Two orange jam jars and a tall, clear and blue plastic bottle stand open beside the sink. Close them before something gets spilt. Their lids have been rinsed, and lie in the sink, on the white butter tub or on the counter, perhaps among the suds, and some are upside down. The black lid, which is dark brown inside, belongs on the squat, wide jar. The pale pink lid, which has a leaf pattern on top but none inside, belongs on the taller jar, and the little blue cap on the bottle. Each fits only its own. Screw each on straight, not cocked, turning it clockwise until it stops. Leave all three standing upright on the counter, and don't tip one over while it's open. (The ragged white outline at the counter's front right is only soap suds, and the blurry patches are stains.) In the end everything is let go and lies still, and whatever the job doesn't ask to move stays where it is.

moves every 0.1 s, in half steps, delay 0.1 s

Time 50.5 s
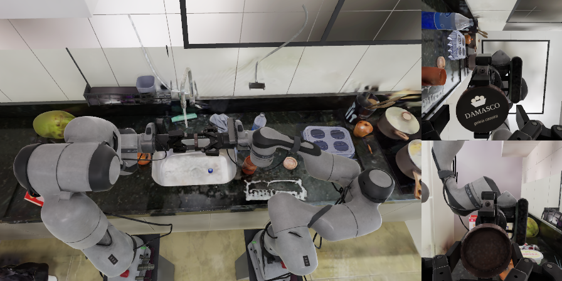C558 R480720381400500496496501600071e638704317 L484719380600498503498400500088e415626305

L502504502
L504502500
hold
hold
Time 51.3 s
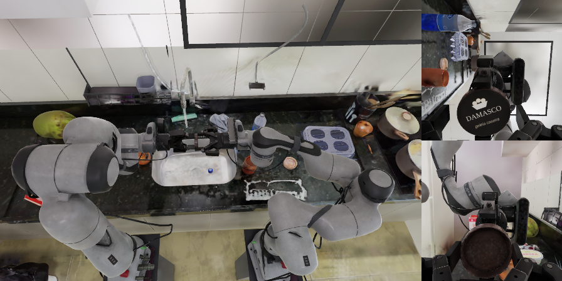C558 R480720381400500496496501600071e638704317 L485720381600501504501400500088e415625304

L498500498500500500460
L498500500500500500460
L498500502500500500460
L498500502500500500460
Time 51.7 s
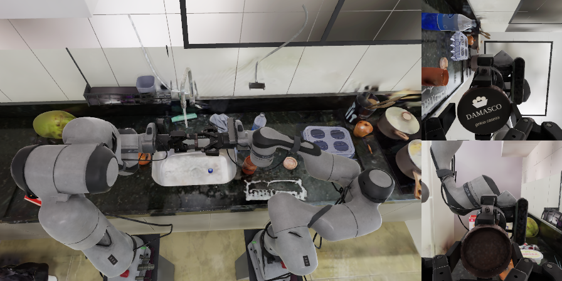C558 R480720381400500497497501600071e638704317 L485720381600501504501400500070e414625303

L498500500500500500460
L498500500500500500460
L498500500500500500460
hold
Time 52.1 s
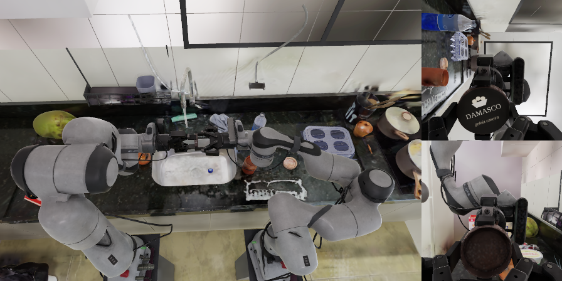C558 R480720381400500497497501600071e638704317 L485720381600501504501400500070e414625303

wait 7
R500500500500500500518
R500498502500500500518
R500498502500500500518
R500498502500500500512
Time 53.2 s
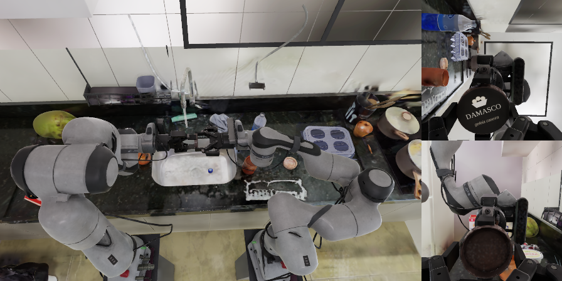C558 R479720381400500496496501600080e638704317 L485720381600501504501400500070e414625303

R502498504 L470500498
R504498506 L440502497500500504490
R504498506e500482500 L412502495500500506490
R504498504e500478500 L424498492
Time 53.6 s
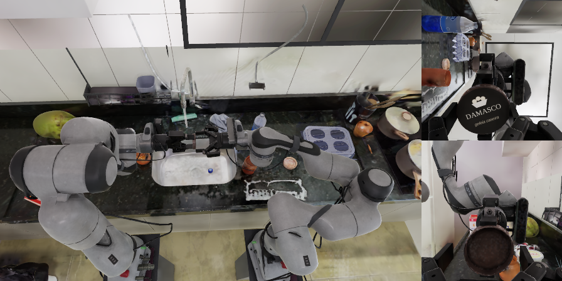C558 R479720381400500496496501600088e638704317 L481721381600502505502400500070e413625303

L423494488499502518490
L423494482498504530490
L419494481498504544490
L415486483499502548490
